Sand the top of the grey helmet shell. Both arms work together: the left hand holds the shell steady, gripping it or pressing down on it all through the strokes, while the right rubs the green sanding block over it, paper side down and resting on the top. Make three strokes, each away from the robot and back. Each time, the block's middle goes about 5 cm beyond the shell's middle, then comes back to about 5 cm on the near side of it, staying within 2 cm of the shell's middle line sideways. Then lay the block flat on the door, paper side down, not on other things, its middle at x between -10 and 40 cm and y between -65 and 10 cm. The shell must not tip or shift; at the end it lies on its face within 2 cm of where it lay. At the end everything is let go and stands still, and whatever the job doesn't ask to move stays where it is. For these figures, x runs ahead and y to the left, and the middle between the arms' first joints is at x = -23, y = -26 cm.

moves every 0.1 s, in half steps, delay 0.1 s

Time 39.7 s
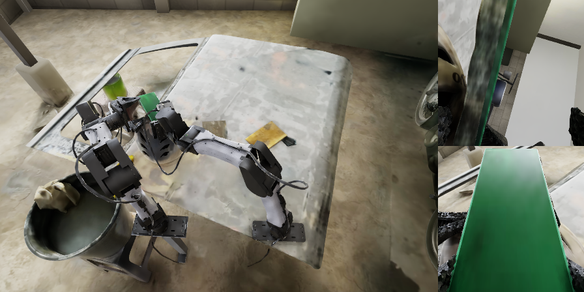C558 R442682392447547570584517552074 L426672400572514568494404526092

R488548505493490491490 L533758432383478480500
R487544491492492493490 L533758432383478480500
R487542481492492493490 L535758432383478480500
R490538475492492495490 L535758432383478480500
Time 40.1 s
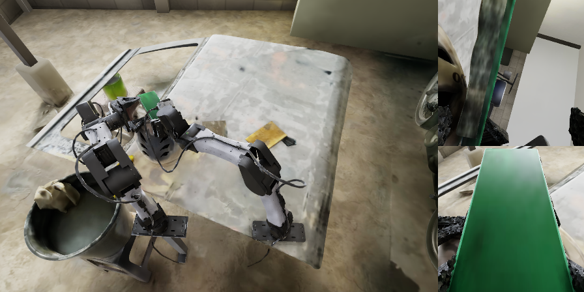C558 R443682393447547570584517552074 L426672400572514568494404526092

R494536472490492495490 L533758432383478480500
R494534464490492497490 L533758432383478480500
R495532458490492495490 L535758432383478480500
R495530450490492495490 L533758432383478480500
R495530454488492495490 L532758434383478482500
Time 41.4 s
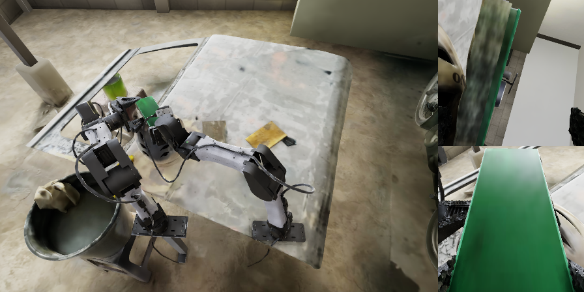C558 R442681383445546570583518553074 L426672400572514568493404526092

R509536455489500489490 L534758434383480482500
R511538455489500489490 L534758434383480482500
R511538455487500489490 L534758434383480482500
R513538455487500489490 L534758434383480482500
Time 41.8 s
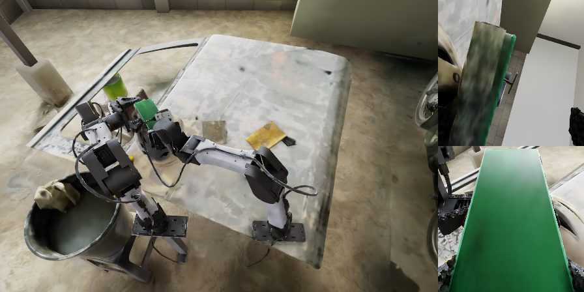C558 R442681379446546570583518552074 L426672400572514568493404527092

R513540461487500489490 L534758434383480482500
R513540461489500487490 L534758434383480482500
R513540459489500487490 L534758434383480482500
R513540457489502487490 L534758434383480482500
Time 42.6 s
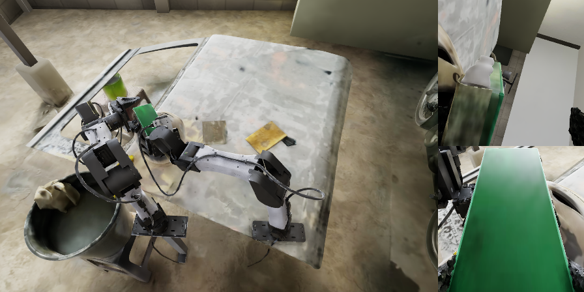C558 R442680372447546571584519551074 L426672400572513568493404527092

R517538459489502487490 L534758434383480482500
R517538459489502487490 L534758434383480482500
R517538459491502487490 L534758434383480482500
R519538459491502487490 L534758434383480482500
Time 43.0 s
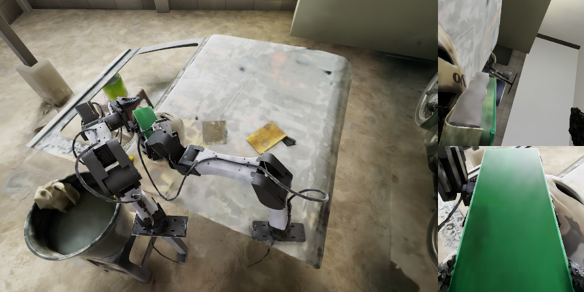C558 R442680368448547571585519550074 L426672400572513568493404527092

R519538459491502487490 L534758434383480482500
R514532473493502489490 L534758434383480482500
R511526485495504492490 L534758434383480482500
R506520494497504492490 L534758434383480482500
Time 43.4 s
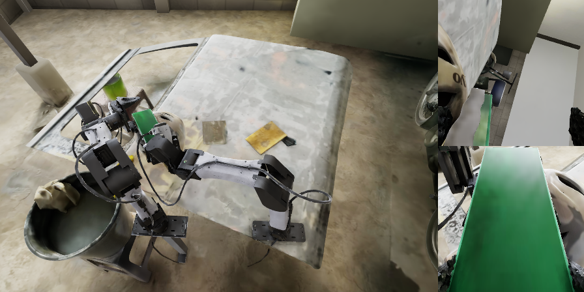C558 R442679365448547571585519549074 L426672400572513568493404527092

R504512498498504494490 L534758434383480482500
R502508502498504496490 L534758434383480482500
R500500504 L534758434383480482500
R498494504 L534758434383480482500
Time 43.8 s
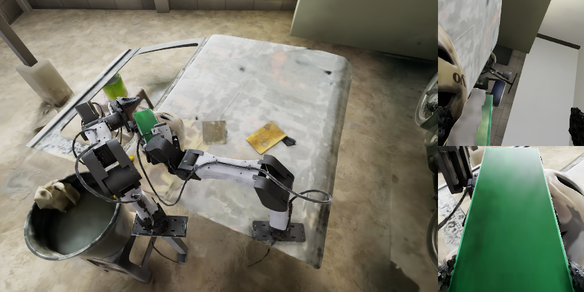C558 R443679365449547572585519549074 L426672400572513568493404527092

R497486508 L534758434383480482500
R497484510 L534758434383480482500
R497488510498504494490 L534758434383480482500
R497494508497502492490 L534758434383480482500
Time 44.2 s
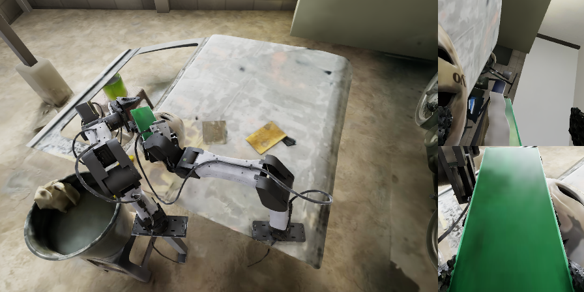C558 R441674365448545572585520549074 L426672400572513568493404527092

R500506506497502492490 L534758434383480482500
R502516506497502490490 L534758434383480482500
R504526504497502490490 L534758434383480482500
R502526506497502490490 L534758434383480482500
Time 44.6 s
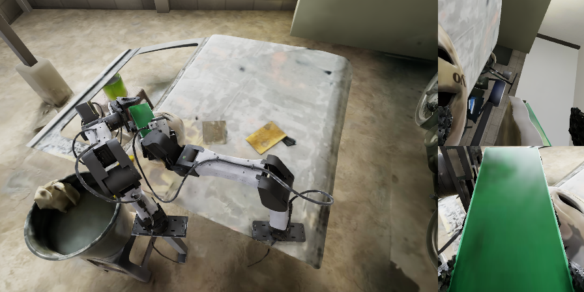C558 R441672365447545572585521549074 L426672400572513568493404527092

R502524506497502490490 L534758434383480482500
R502524506497502490490 L534758434383480482500
R500522506497502492490 L534758434383480482500
R500520506498502494490 L534758434383480482500
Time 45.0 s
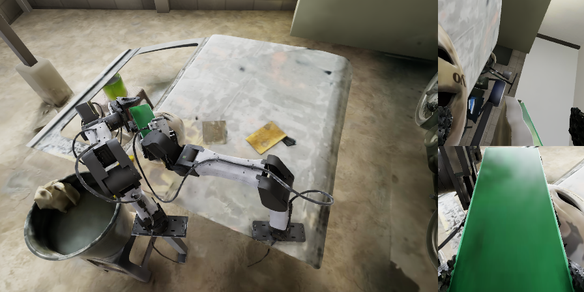C558 R442672365448546572585519549074 L426672400572513568493404527092

R500520506498502494490 L534758434383480482500
R500516504 L534758434383480482500
R500508502 L534758434383480482500
L534758434383480482500
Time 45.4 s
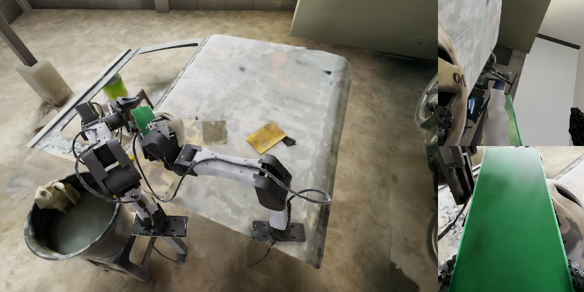C558 R442676366450549572586517548074 L426672400572513568493404527092

R500494500 L534758434383480482500
R500492500 L534758434383480482500
R498494500 L534758434383480482500
R498494500 L534758434383480482500
R500494500 L534758434383480482500
L534758434383480482500
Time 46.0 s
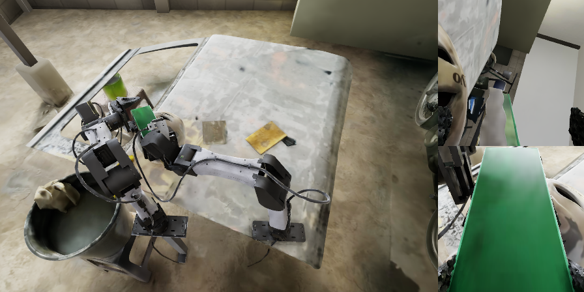C558 R442675366450548572586517548074 L426672400572513568493404527092

L534758434383480482500
R530486500 L534758434383480482500
R560474500 L534758434383480482500
R612472503 L534758434383480482500
R652466502 L534758434383480482500
R667478491502504500490 L530724442397482485500
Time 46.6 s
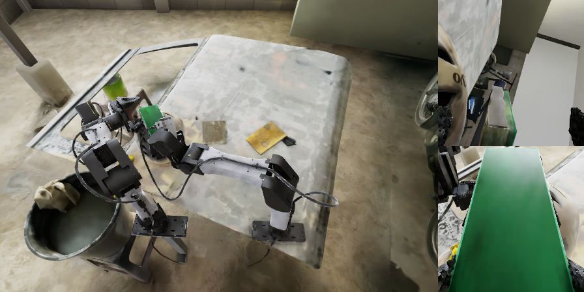C558 R455674368454550574588516544074 L426672400572513568493404527092

R660496481504510496490 L525692452413484486500
R635542455503514490490 L521662459427488489500
R624580440503520484490 L516630469441490490500
R609610431503526482490 L511600479453492491500
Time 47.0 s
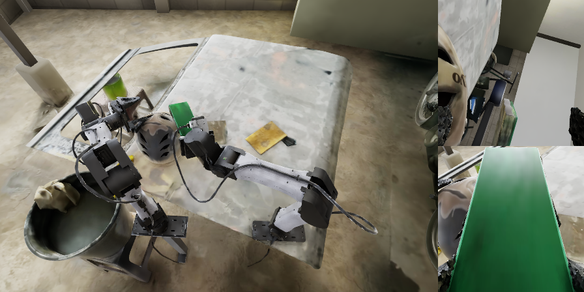C558 R482679364465550579593510535074 L426672400573513567494403525092

R595616426505528486490 L505576488464492492500
R581620433509532491490 L500546496476494492500
R572622443510538495490 L498516506490496493500
R559628456512536499490 L498500506488496493500
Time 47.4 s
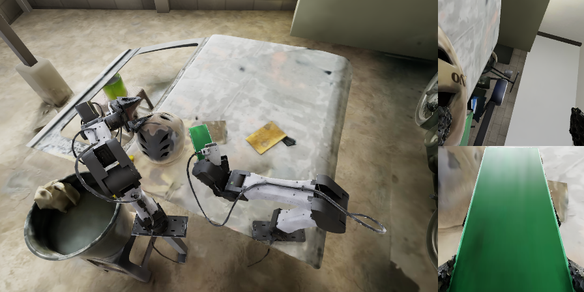C558 R492697352477553582596500527074 L426672400573513567495403525093

R550640465512534501490 L498486504486496493500
R544640479510526501490 L498462502488496495500
R535626486508520505490 L500442500488498493500
R522584495509514511490 L504444496486498493500
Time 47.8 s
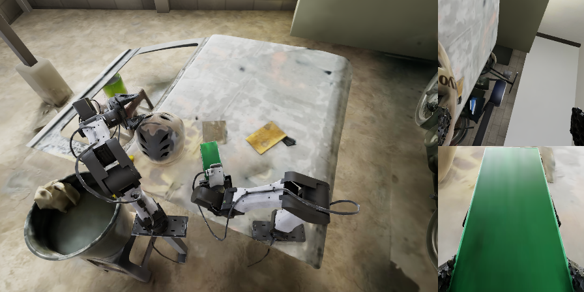C558 R497720347489552585599494516074 L424666401572513568495403524093

R514556499509510511490 L507448492485498491500
R516536499509506509490 L509472489483498491500
R520532497508504505490 L511490489485498491500
R526534496506504498490 L511502489487498491500
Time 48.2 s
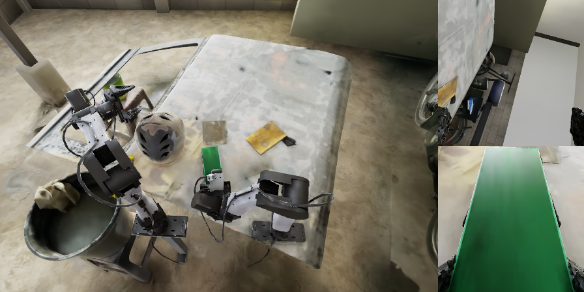C558 R495726348488549586599501514074 L424659402572514568494403525093

R528536494504504494490 L509506491488498493500
R528534494505504492490 L509506491488498493500
R533532492503504492490 L509504491488498493500
R535528492503502492490 L509504491490498495500
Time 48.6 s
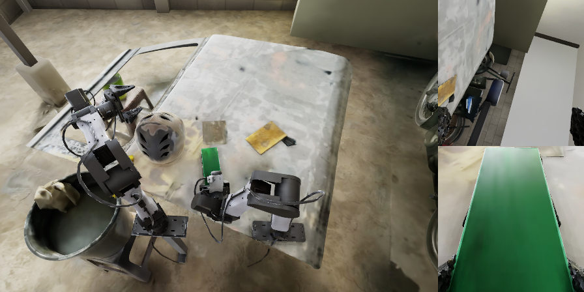C558 R495730348487549586599503513074 L424659401572514568493404527093

R535526492503502490490 L509502493492498495500
R537524492503502490490 L507502492
R537522492503502488490 L506500494
R537518492503502488490
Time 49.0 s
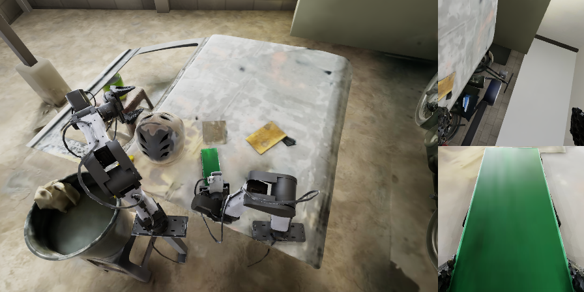C558 R494731348486548587599504513074 L425659400572515568491405530093

R537518492503502486490
R539520493503502486490
R539520493503502486490
R533516492501502488490
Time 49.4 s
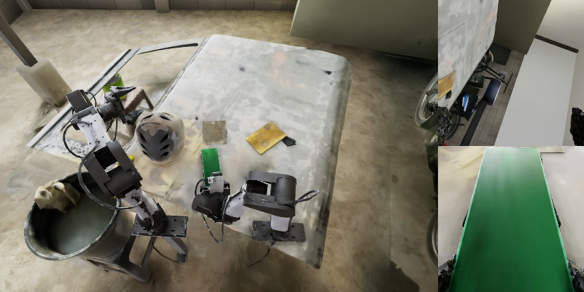C558 R496732348488548587599502513074 L425660400572515568490405531093

R520510495501502492490
R514506497498502494490
R512506497
R510506497
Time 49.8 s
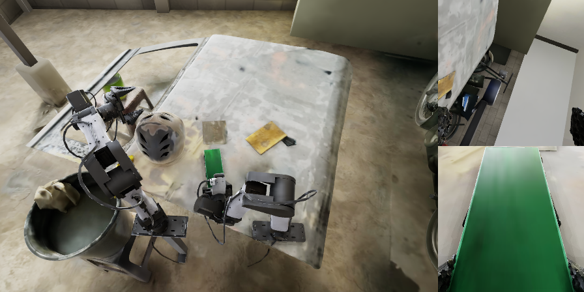C558 R498732348489547587599501512074 L425660400572515568490405531093

R508506499
R508506499
R506504498
R506504498
R504504498
R504504498498500496521
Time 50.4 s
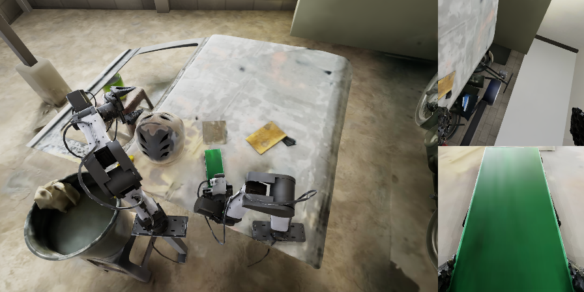C558 R498732347489547588599501512074 L425660400572515568490405531093

R504504498498500496521
R502504500498498498516
R496504498
R494504498
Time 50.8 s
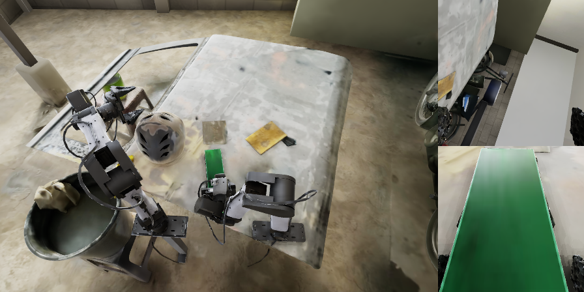C558 R499732348491547588599499510094 L425660400572515568491405530093

R494504496
R494482496
R494460496
R497426490
R495398488
R491390479
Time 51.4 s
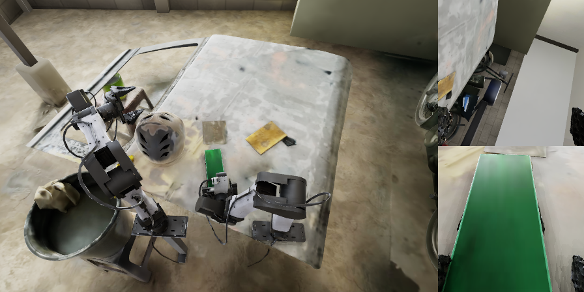C558 R501725346491548587599498512094 L425660400572515568491405530093

R492396473
R497432480
R505460490
R506476500504506500500
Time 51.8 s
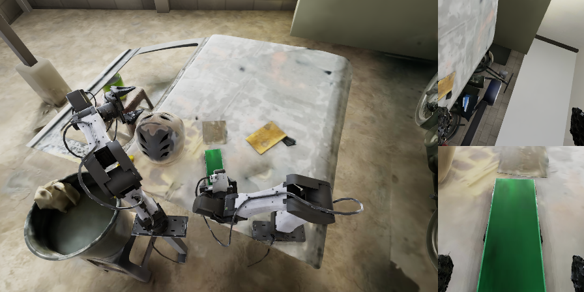C558 R500715342489550586599497515094 L425660400572515568491405530093

R498474504506506506500
R490470505507506511500
R486468505507504513500
R484470505507504513500
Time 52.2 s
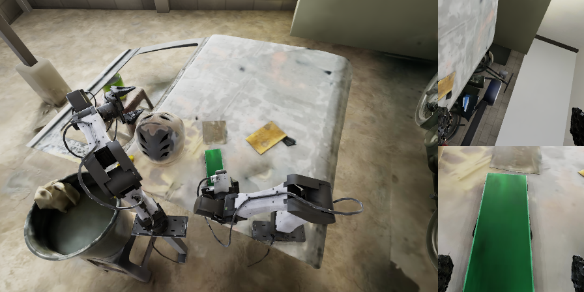C558 R501714342491550586599495513094 L425660400572515568491405530093

R490476505505502510500
R494486504504502506500
R496492502
R496498502
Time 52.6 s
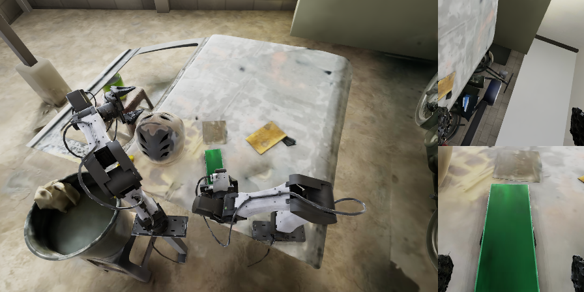C558 R500712343490548587599499512094 L425660400572515568491405530093

hold
hold
hold
hold
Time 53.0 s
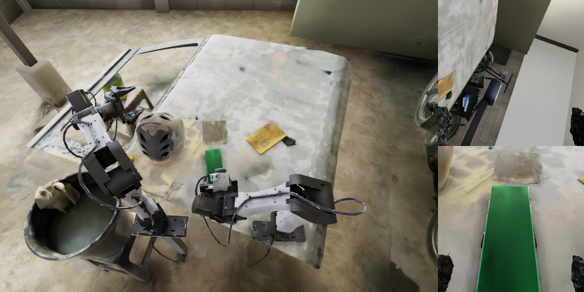C558 R499711343490548587599499512094 L425660400572515568491405530093

hold
hold
hold
hold
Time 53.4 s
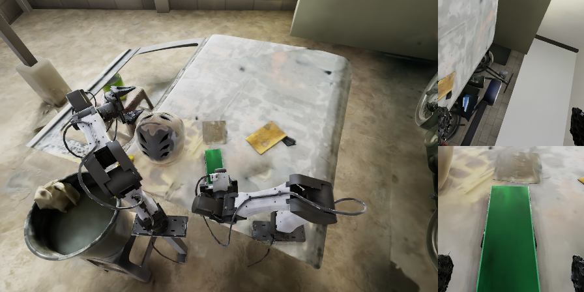C558 R499711343490548587599499512094 L425660400572515568491405530093

hold
hold
hold
hold
